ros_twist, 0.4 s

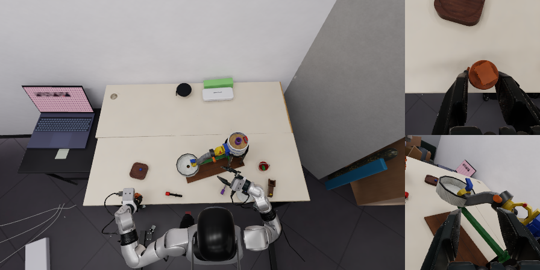R 269 -42 204, 50 87 -2, 76 -43 50, 45. L 192 374 69, 60 -4 -80, 1 -100 6, 30. Camera 20 39 1116, 44 0 -90, -2 -100 -1

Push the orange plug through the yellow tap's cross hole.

right_twist: {linear: {x: -0.061, y: 0.036, z: -0.048}, angular: {x: 0.35, y: 0.45, z: 0.15}}
right_gripper: {position: 0.045}
left_twist: {linear: {x: 0.012, y: -0.125, z: -0.001}, angular: {x: -0.62, y: -0.10, z: -0.25}}
left_gripper: {position: 0.015}
